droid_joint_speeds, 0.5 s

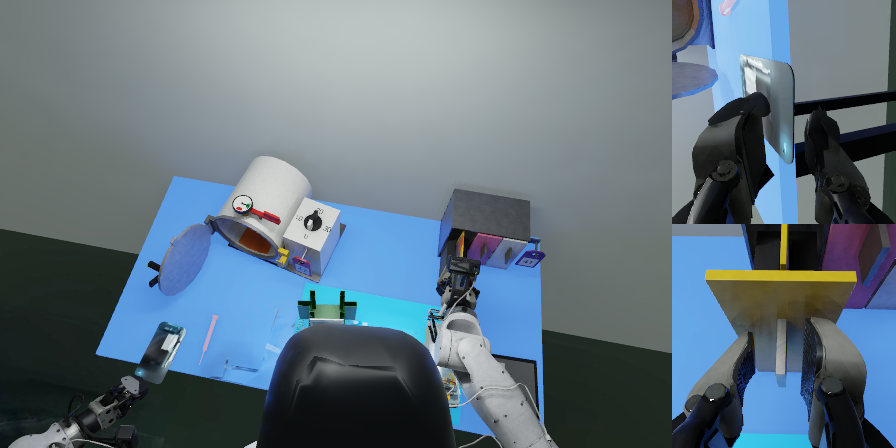R joints -75 -48 61 -110 -55 43 30, 521 -281 121, 90 -13 -42, -14 -99 1, 28. L joints 123 -23 -77 -68 108 39 53, 233 467 14, 69 -61 -38, -41 11 -91, 20. Camera 64 4 1167, 48 2 -87, 5 -100 1

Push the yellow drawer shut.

[0.33, -0.23, 0.02, 0.47, -0.05, -0.26, 0.03, 0.76, 0.00, 0.00, 0.00, 0.00, 0.00, 0.00, 0.00, 0.83]
